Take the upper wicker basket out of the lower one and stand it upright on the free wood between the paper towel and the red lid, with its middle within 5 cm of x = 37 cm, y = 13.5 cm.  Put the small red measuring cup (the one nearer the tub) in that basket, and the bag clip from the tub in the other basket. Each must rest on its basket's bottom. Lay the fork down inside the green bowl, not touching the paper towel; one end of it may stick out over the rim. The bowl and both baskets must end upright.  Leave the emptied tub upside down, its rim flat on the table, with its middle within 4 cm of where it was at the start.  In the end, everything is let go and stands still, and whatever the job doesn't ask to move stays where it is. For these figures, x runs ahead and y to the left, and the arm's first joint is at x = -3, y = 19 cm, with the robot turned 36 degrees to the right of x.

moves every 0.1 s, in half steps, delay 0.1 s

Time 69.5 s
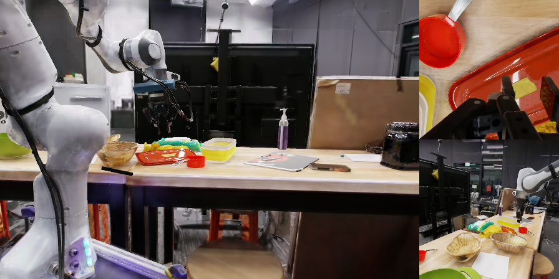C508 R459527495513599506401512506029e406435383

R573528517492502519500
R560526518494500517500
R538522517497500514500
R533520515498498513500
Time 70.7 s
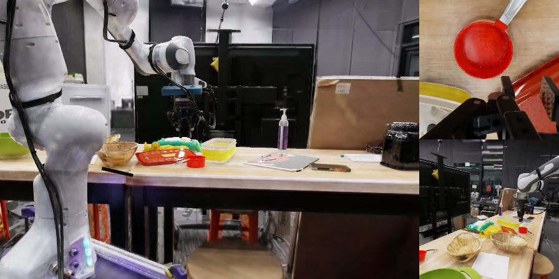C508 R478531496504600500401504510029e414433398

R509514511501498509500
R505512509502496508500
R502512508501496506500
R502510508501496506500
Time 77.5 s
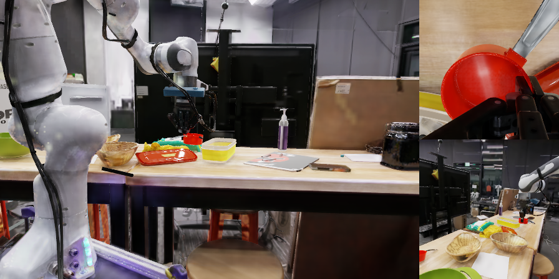C508 R475531493498600499400498506004e414433396

R420474511496474498496
R414484512496472498496
R410488510496472498496
R408488506497472499496
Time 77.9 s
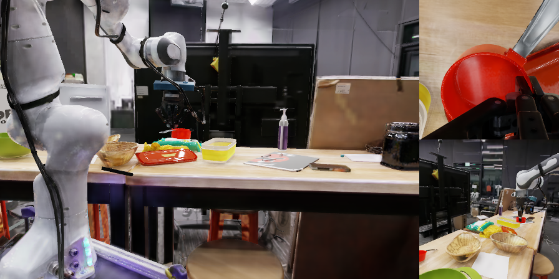C508 R461528496498600496400498491004e411433393

R408488506497472499496
R408486506500472500496
R408486506500472500496
R407486504500472500496
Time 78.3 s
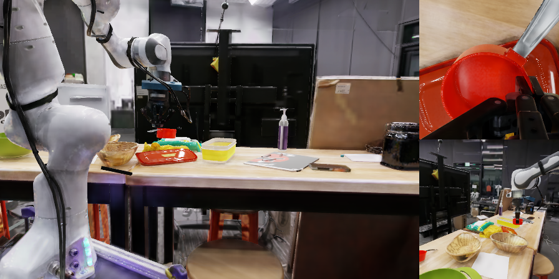C508 R449528497498600493403497478004e410433392

R407486504498472501496
R408486506498472501496
R408488506497472499496
R409488508499472498496
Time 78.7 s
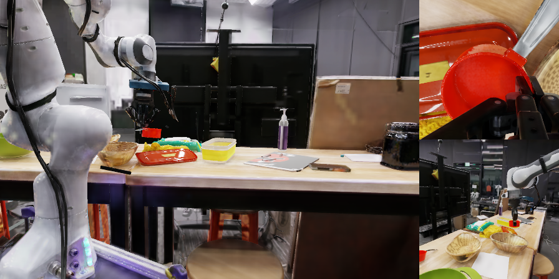C508 R434528498498600491407495463004e410433390

R409488508500472500496
R410486510498472501496
R416494508498474501496
R423500511498478501496
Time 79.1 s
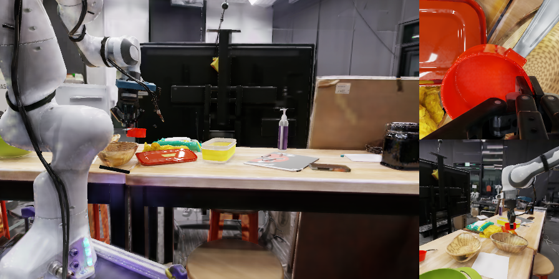C508 R418528499499599488415493448004e409433391

R433516512500482500496
R443532513500486500496
R455552515500492500496
R465564519
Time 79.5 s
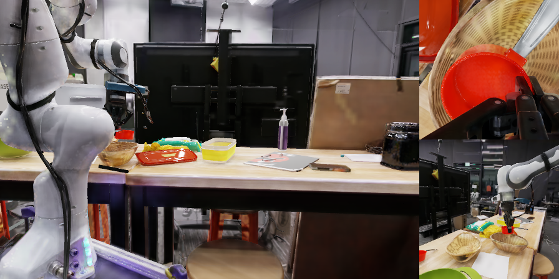C508 R409531499500599486419492442004e409433392

R478554518
R485550518
R488542519506502499496
R488536519508502498496
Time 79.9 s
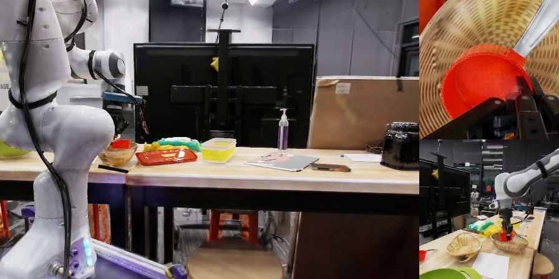C508 R406540499500599484421490440004e409433397

R489528516508502498496
R490524515508502498496
R493520516508504498496
R494518517508504498496
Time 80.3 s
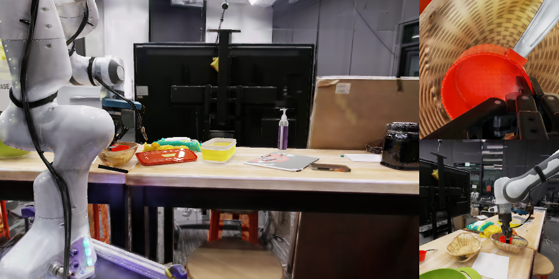C508 R405545499500599484421490439004e409433399

R494516517508504498496
R494516517508504498496
R493514516508504498496
R495510515508504498496
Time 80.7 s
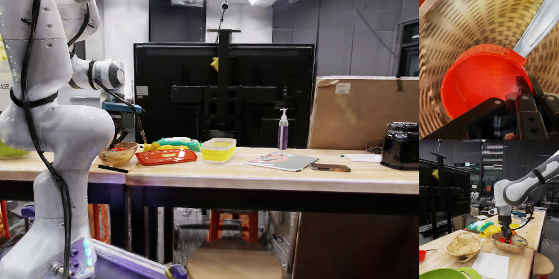C508 R405548500500599484421490439004e409433401

R495506515508504498496
R495502515508504498496
R495502515506504499496
R495502515506504499496
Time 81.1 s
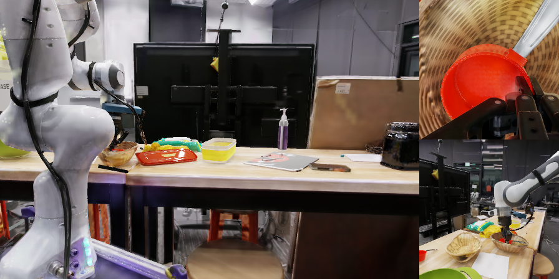C508 R405549500500599485421490439004e409433401

R495502515506504499496
R496502512506504499516
R497500507503504498516
R499498503503502498515
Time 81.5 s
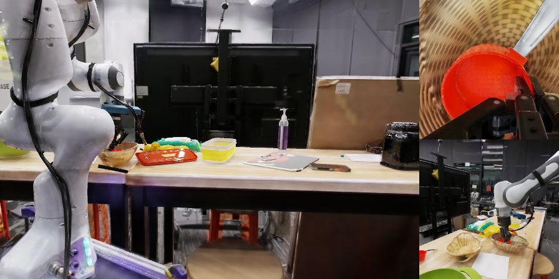C508 R405550501500599487421492440010e409433401

R503498501502502499505
R504498500
R506498499
R503498498
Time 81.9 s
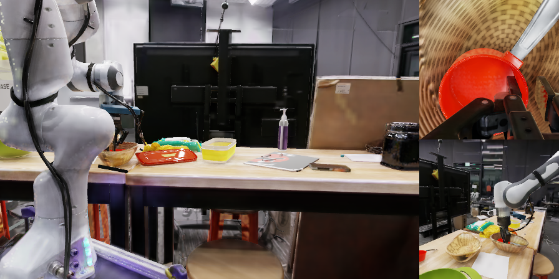C508 R404550502500599488420492441020e409433401

R503498498
hold
hold
hold
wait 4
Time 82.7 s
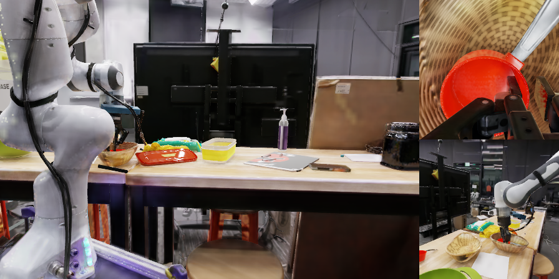C508 R405550502500599488420493441019e409433401

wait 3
R500456500
R501412502
R515386502498498501534
R526376505498496501534
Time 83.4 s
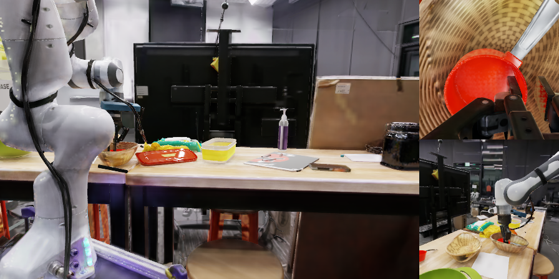C508 R405543502500599489420494441023e409433397

R549400508498492501531
R564428510497486502522
R580456513495484503513
R588472515493484504500
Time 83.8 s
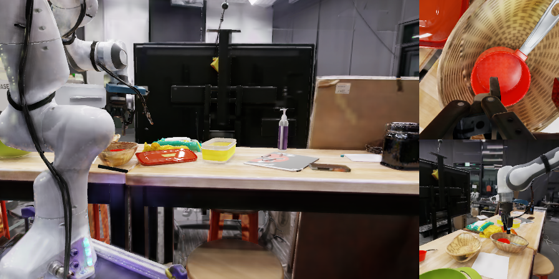C508 R412530503501600492421496439052e410433392

R593482519493484504500
R594488521493484504500
R593492523493482504500
R594496525493482504500
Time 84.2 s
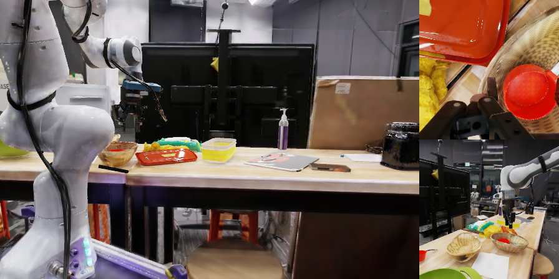C508 R425528505501600493424496435054e412433393

R595496527493482504500
R596498529495482503500
R596498529495482503500
R597498530496482505500
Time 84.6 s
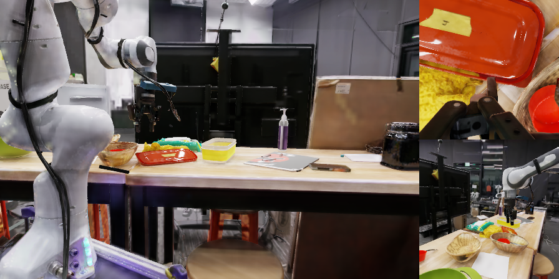C508 R440528507500600493429495429054e414433398

R598498532496482505500
R601498533496484505500
R601500533495484503500
R601500533497482502500
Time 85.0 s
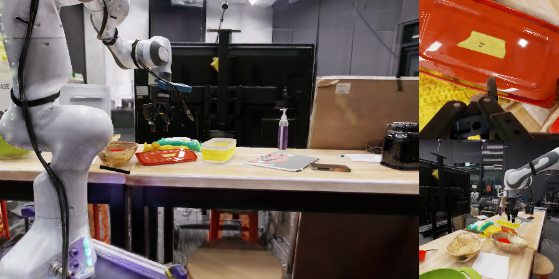C508 R452527509499600493433494426054e416433403

R599502534498482504500
R599502534498482504500
R602502534498482504500
R603502536498482504500
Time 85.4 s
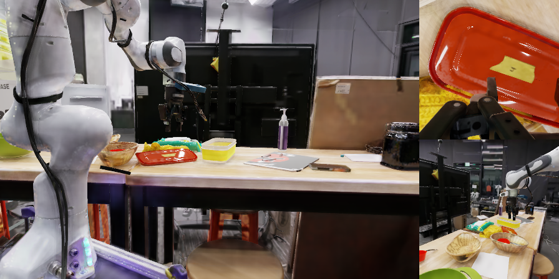C508 R466527511500600493438495422054e418433409

R601502537497482507500
R600504538497484507500
R597506537498484508500
R594510537499484510500
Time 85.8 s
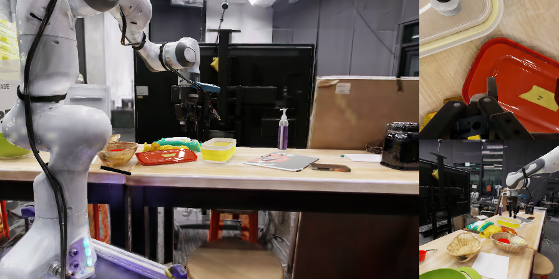C508 R481527514501600494443496418054e422434416

R565508531497488511500
R560510530497488511500
R551510527497488511500
R550508529499488510500
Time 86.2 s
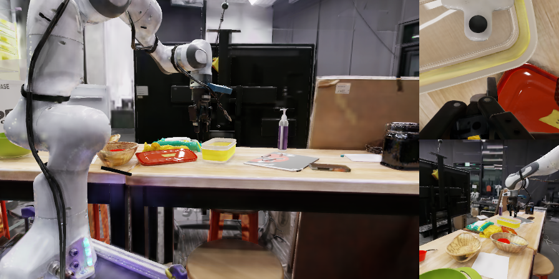C508 R492528516501600494447496415054e425436423

R537508522499490510500
R531508521499490510500
R527508519497492511500
R526506520498492513500
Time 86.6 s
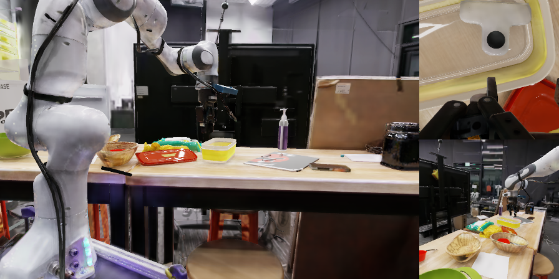C508 R498529518502600494450496413054e427438427

R525508518498492513500
R523508519500492512500
R522508517499492510500
R519508516499494510500
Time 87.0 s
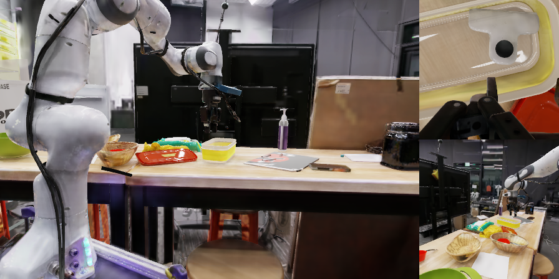C508 R502529519501600494452495412054e429439430

R517508518499494510500
R512508516500494512500
R507506515500494512500
R503506512500496512500
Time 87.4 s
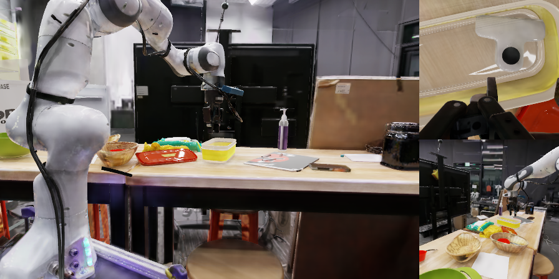C508 R504529519501600494453495412054e430440431

R502506511499496510500
R499506510499496510500
R499506510499496510500
R502504511501496509500
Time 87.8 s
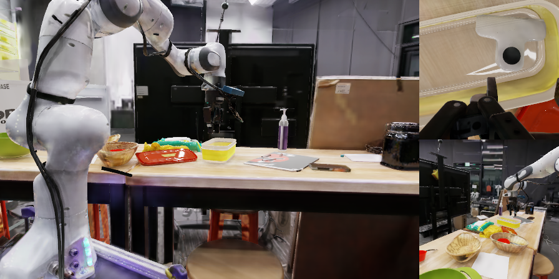C508 R504530520499600494453494412054e430441432

R503504510499498505500
R501502506
R498500504
R497498502
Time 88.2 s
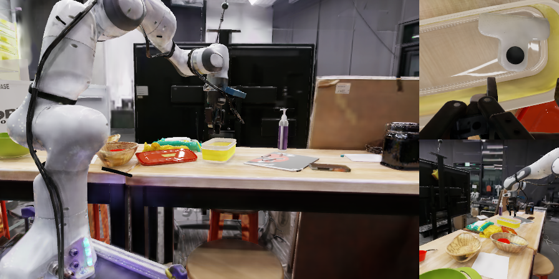C508 R505530521497600493454492411054e432442434

R497496499
R498496497
R498498497
R498500497
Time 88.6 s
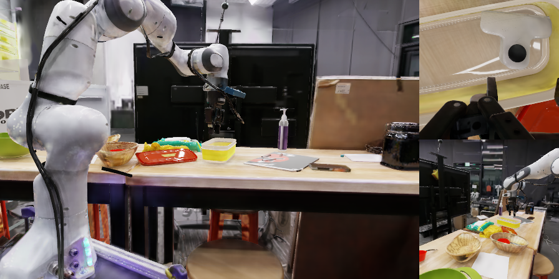C508 R505530521497600493455492411054e432442434

R498500497
R498500497
R498500497
R498500497
R498500497
R498500497
R498500497
R498500497
R498500497
R496500498
R497522495
R499546494502498499500
R501562495
R504570500
R507554503
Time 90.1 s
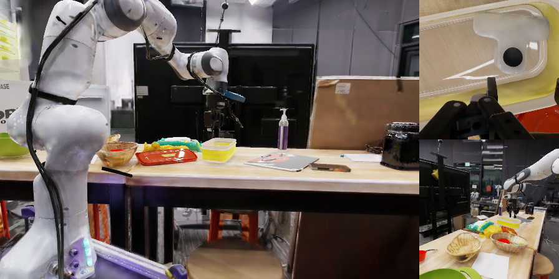C508 R504535519496600492454491411054e432442434

R509550507
R511544510
R512544512
R512536512
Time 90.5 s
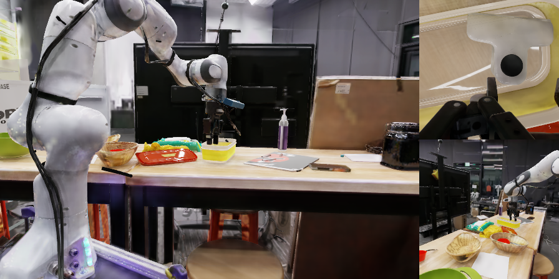C508 R503542518496600492454491411054e432442434

R513534513
R513530513
R513530513
R513532513
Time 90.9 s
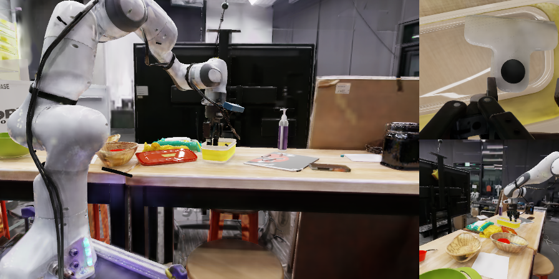C508 R503545518496600492454491412054e432442435

R511532514
R511532514
R512526516
R513522513
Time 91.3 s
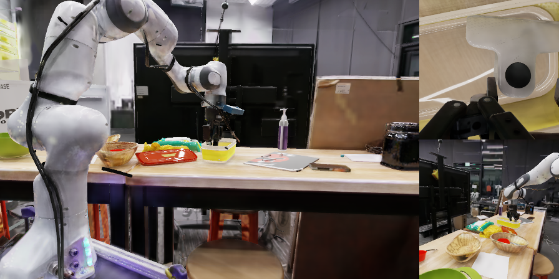C508 R503548518496600492454491411054e432443435

R513518513
R514514515
R512512516
R512512516
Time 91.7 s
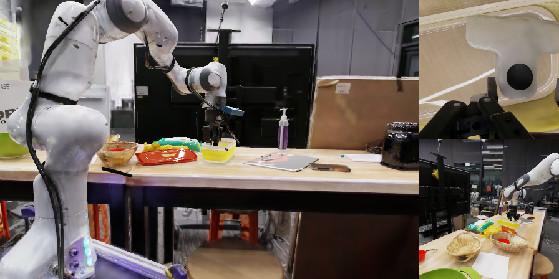C508 R503549518496600492454491412054e433443436

R510512513
R508508509
R506504506
R503498505
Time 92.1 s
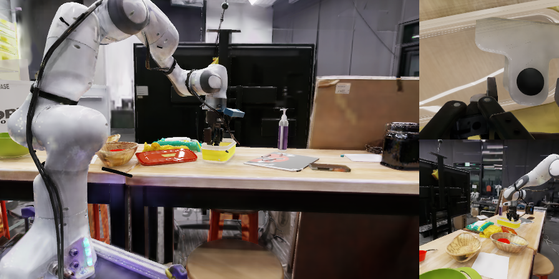C508 R504550519497600494455493411054e433444437

R502496503
R502494503
R501496502
R501496502
hold
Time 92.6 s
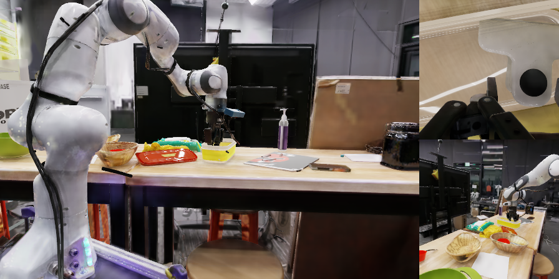C508 R504550519497600494455493411054e433444437

hold
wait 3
R499500498498500501460
R499500498498500501460
R499500498498500501460
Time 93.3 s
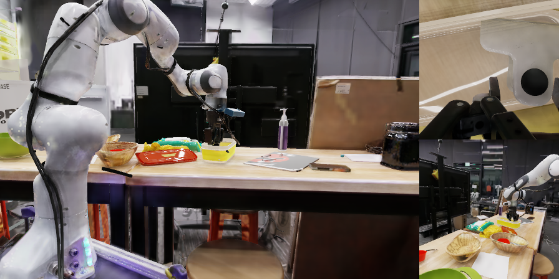C508 R504550520497600494455494411041e433444437

R499500498498500501460
R498500497498500501465
R499500498498500501466
R499500498498500501466
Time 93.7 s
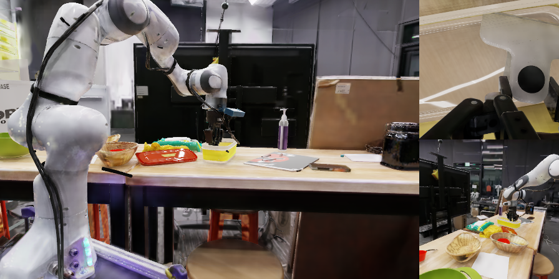C508 R504550520497600494455493411033e433444437

R499500498
hold
hold
hold
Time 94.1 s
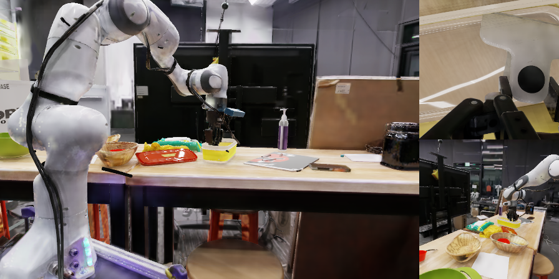C508 R504550520497600493456493411033e433444437

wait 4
R501454502
R500408504
R496372509
R493352511502502499490
R476370510502508496490
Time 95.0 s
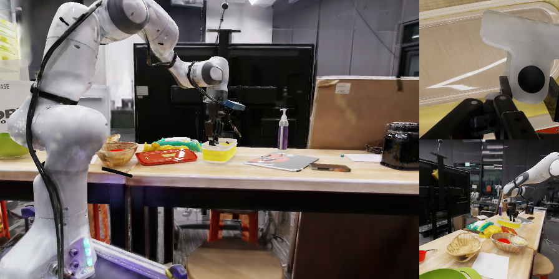C508 R504540521495600493456491411033e433443436

R462396511500514496490
R440438513500522496490
R425466515497526495490
R414486516497530495490
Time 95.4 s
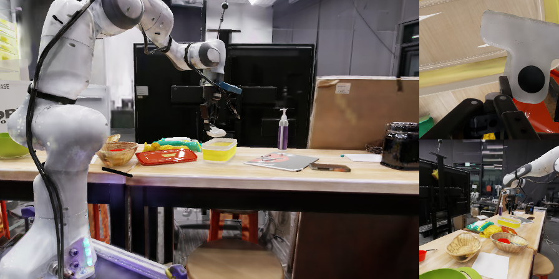C508 R497524524494600495450492413033e430441432

R406494514497532495490
R405496508499532494490
R403494505499532494490
R404492504500532493490
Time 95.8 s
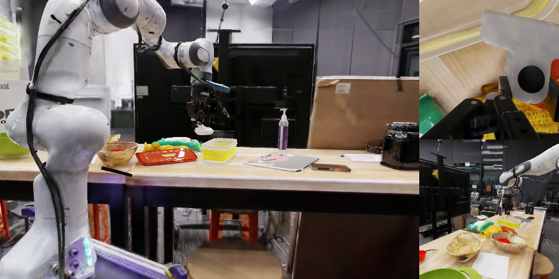C508 R485524528493600494441491420033e427440431

R407492504500532493490
R407494504500532493490
R408496506502534492490
R409496508502534492490
